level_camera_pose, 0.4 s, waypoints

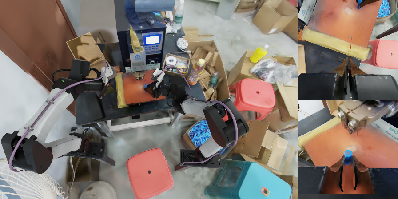R -5 737 447, -85 20 48, 50 4 87, 14. L -174 684 400, 70 62 37, 48 -2 -88, 1. Camera 861, 1 89 46, 100 -1 0
R499684362415520548550504587014 L457671350570562537548498412001

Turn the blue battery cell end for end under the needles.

R497683363414517548549500587000 L457671350570562537548498412000
